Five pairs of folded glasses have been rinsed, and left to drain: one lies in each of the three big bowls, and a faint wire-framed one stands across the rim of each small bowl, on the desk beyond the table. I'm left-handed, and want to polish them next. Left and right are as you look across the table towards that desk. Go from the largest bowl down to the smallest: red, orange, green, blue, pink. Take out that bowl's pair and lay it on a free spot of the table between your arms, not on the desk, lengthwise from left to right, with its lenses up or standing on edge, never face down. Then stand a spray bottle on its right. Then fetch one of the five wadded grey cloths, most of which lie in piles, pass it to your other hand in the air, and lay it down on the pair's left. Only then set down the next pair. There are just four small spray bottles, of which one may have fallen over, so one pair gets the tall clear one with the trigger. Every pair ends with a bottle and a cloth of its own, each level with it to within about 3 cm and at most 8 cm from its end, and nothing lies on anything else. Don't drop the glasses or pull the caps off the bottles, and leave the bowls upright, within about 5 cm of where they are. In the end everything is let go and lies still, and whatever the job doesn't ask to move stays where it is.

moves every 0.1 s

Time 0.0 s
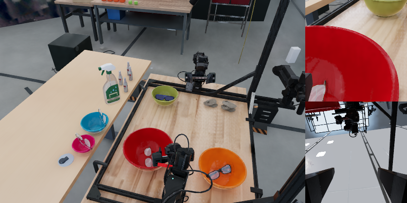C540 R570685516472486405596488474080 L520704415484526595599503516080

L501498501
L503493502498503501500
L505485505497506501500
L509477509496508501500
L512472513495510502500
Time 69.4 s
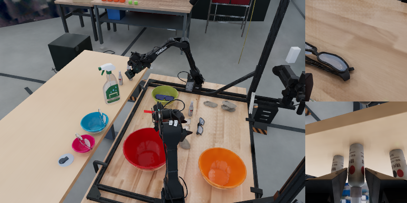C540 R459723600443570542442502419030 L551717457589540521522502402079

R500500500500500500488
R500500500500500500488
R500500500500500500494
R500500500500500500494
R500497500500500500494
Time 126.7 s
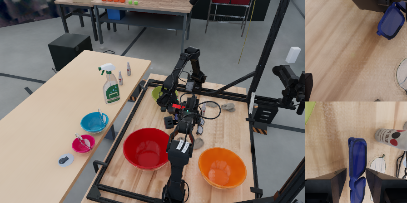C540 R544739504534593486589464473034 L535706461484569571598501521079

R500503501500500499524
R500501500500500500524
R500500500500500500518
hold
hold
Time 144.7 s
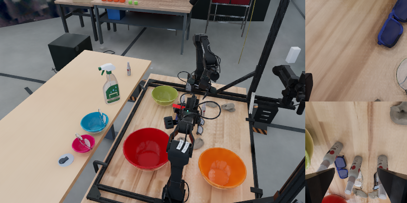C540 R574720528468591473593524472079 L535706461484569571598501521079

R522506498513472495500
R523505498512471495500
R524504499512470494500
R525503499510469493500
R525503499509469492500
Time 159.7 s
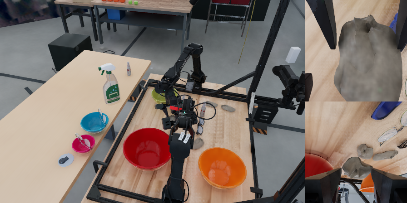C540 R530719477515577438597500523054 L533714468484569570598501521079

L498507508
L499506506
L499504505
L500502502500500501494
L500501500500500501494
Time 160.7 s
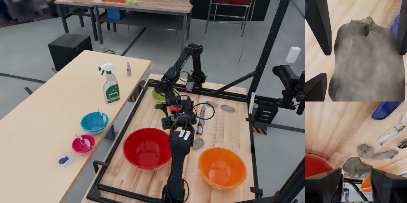C540 R529719477514577438597500522054 L533716471484569571598501521057

L499500500500500500488
L499500500500500500488
L500501500500500500488
L500500500500500500494
L500500500500500500494
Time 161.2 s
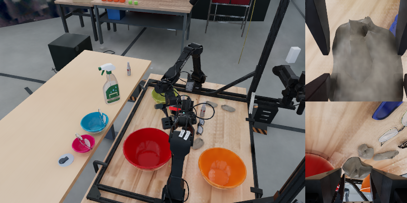C540 R529719477514577438597500522054 L533717471484569571598501520053

R501500500500500500520 L499499500500500500494
R501500500500500500520 L500500500500500500504
R500500500500501500514
hold
hold
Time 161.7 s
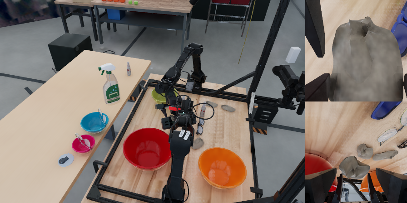C540 R530719477515577438597500523072 L533717471484569571598501521053

hold
hold
R499496504
R498490507
R498488508
R497488508
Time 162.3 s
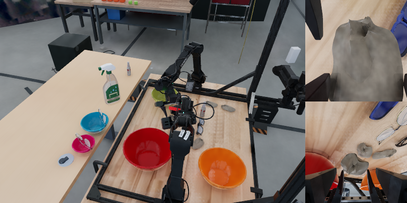C540 R529716480514577438598500522072 L533717471484569571598501521053

R498489507
R498490506
R498491506
R499492504
R499492503
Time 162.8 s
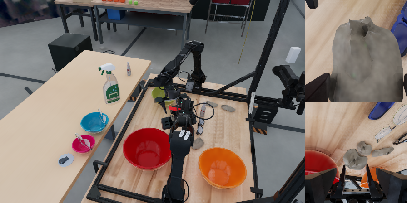C540 R529711483514577438598500522072 L533717471484569571598501521053

R499491502
R500492501
R499493501
R500494501
R500495502
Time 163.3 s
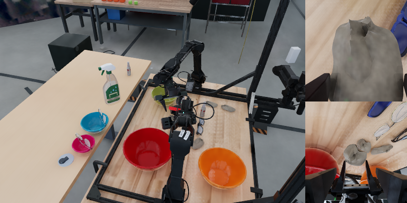C540 R529708484514577438598500522072 L533717471484569571598501521053

R499495502
R499495501
R499495501
R500495501
R500495501
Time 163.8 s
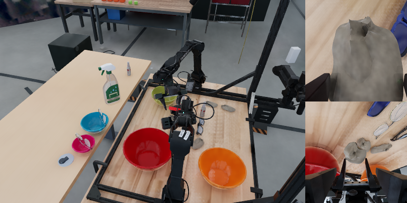C540 R528706484514577438598500522072 L533717471484569571598501521053

R500496501
R499496500
R499496500
R500495501
R500495501
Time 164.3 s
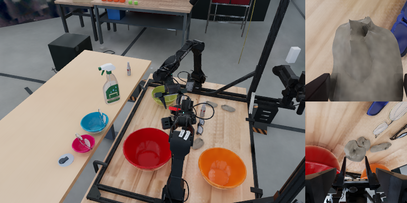C540 R528704485514577438598500522072 L533717471484569571598501521053

R500496501
hold
hold
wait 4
R493501503500502501500
R476505510502510501500
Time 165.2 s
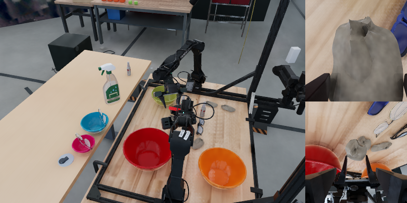C540 R526703486512577437598501520072 L533717471484569571598501521054

R453510522504522500500
R431513538505534500500
R416515556505543500500
R408516575505550500500
R407515595503556501500
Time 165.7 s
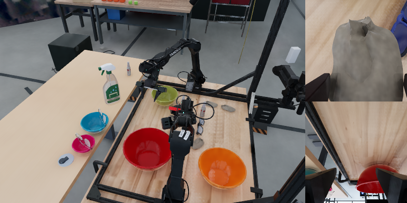C540 R490709512471582450588503453072 L533717471484569571598501521054

R412513613502560502500
R425511627500562503500
R442507636498562505500
R461506639497560506500
R478504633497556507500
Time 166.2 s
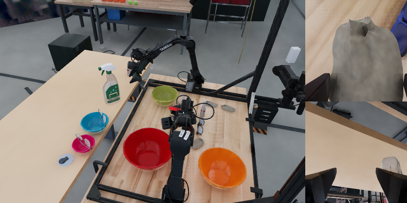C540 R461713576437577502503505400072 L533717471484569571598501521054

R493502619498549508500
R504501599498540508500
R508500573499530507500
R507500542499518504500
R504500516500507501500
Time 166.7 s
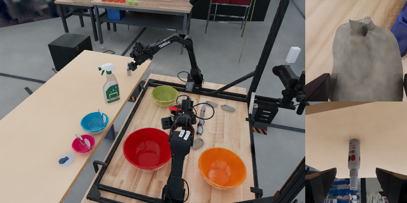C540 R462714613439571536450501413072 L533717471484569571598501521054

R501501503
hold
hold
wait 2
L500501500499502500500
L499503501496507501500
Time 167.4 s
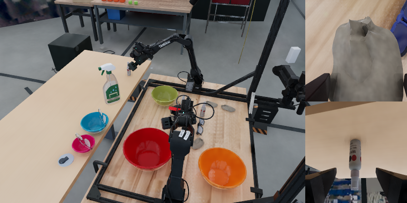C540 R462714613439571536450501413072 L533717471485570570598502519054

L498505502492514502500
L499506503490521503500
L499506502491524502500
L498504501493525500500
L499502500494523499500
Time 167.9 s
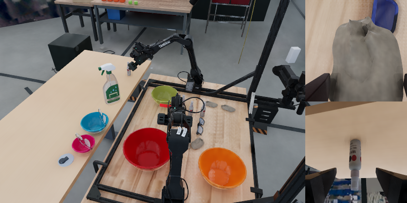C540 R462714613439571536450501413072 L532720471508579561599503483054

L499500499496519499500
L500500499498512499500
L500500499500505500500
hold
hold
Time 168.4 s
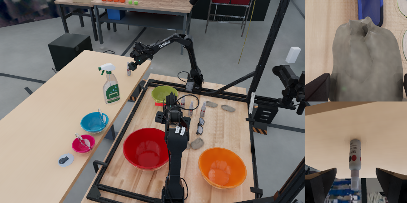C540 R462714613439571536450501413072 L531720470517581557595502469054

hold
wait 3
L501506501
L500511501
L500516500
L500516500
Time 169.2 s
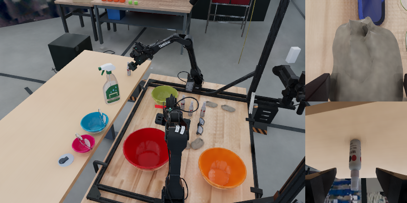C540 R462714613439571536450501413072 L532724470517581557595502469054

L500516500
L500512500
L500512501
L500514501
L500516500
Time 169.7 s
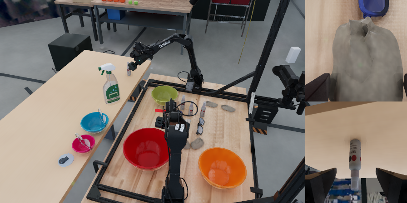C540 R462714613439571536450501413072 L532731470517581557595502469054

L500516500
L500515500
L500512500
L500510500
L500509500
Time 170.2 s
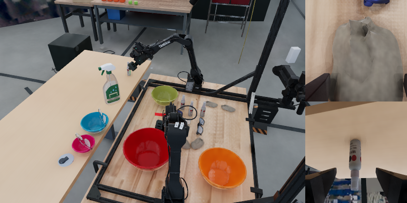C540 R462714613439571536450501413072 L532737470517581557595502469054

L500507500
L500505500
L500503500500500500516
L500502500499500500516
L500501500500500500512
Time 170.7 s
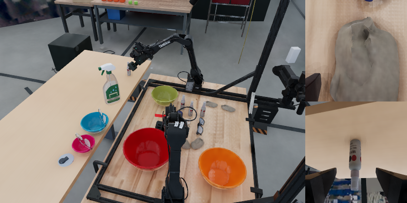C540 R462714613439571536450501413072 L532738470517581557595502469068

hold
hold
hold
hold
L500497499
L500493500
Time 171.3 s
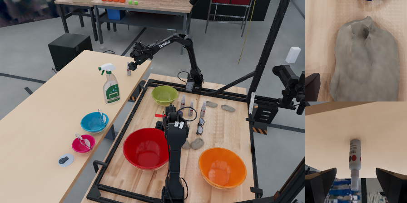C540 R462714613439571536450501413072 L531738470517581557595502469068

L500489499
L500485499
L500484499
L500485499
L500487500
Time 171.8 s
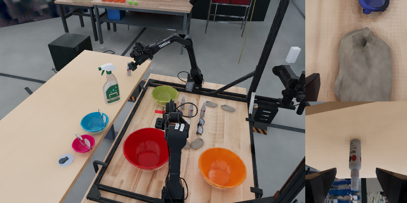C540 R462714613439571536450501413072 L531731470517581557595502469068

L500487500
L500486500
L500484500
L500485500
L500487499
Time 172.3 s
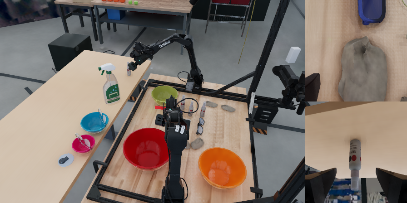C540 R462714613439571536450501413072 L531724470517581557595502469068

L500493500
hold
hold
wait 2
L496499502
L485495508500496499500
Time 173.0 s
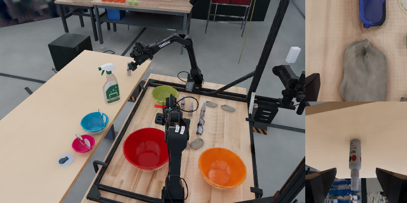C540 R462714613439571536450501413072 L530723471516581557595502470068

L469489517500491499500
L454484524501487500500
L439479526501483500500
L426477524501480500500
L415474521501478500500
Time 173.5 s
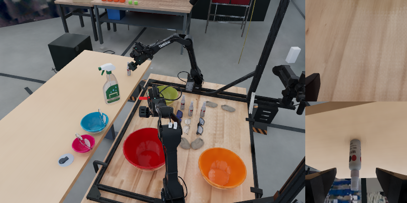C540 R462714613439571536450501413072 L502714483501580560600501496068

L408473514502477500500
L404473505502476500500
L403474495502476500500
L406474487501477500500
L414477480501479500500
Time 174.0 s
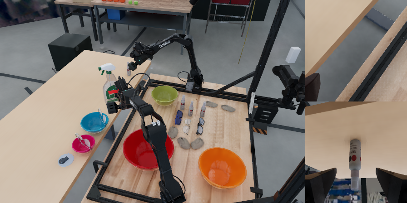C540 R462714613439571536450501413072 L455701483477578558593501536068

L426480476502482500500
L440484476501485501500
L456489480501488500500
L475493488501493500500
L490499495
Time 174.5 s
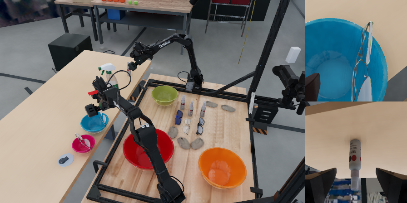C540 R462714613439571536450501413072 L431696475464577553583501555068

hold
hold
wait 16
L499505501500501500494
L498512501499503500494
L498516501499504500488
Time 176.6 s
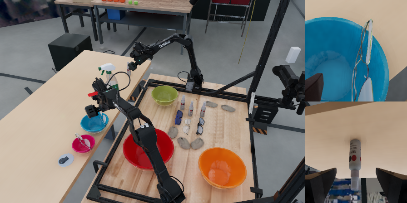C540 R462714613439571536450501413072 L431698475466577553585501553062

L498516501500504500488
L499512502500503500488
L498511503500503500493
L498511504500503500500
L497514505500504500500
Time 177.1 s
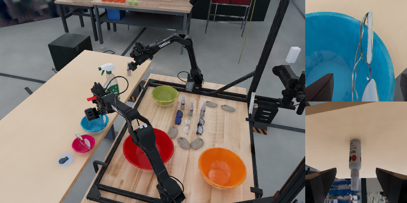C540 R462714613439571536450501413072 L430705476469577555588501548049

L497514505500503500500
L498511504500503500500
L498509504
L498508504
L498506502
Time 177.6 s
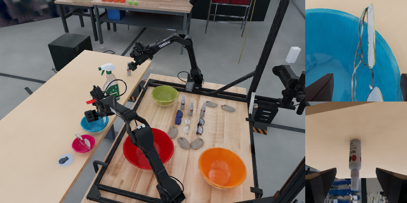C540 R462714613439571536450501413072 L429710478471577556589501545049

L499504502
L498504502
L499502502500500500494
L500501501500500500494
L500500500500500500488
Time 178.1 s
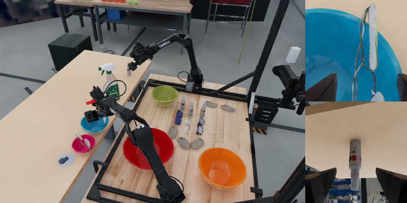C540 R462714613439571536450501413072 L428711479471577556589501545042

L501500500500500500488
L501500500500500500488
L501500500499500499488
L500499500500500500488
L500500500500500500488
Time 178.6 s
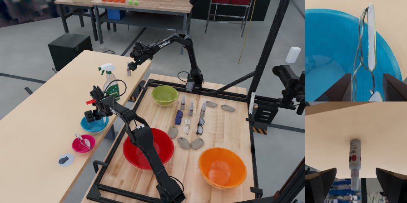C540 R462714613439571536450501413072 L429711479471577556589501545020

L500501500500500500488
L500499500500500500490
L500500500500500500492
L500501500500500500494
L500500500500500500495
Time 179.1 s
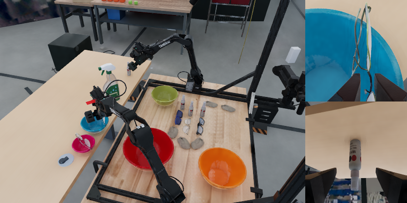C540 R462714613439571536450501413072 L429711479471577556589501545010

L500500500500499500495
L500496500500500500504
L501494500
L500489500
L500486500
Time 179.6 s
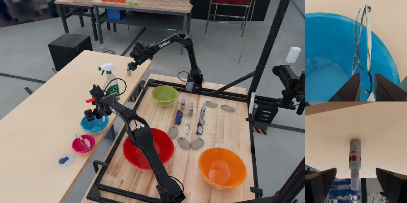C540 R462714613439571536450501413072 L429708479471578556589501545010

L500484500
L501484500
L500491499
L500497500
hold
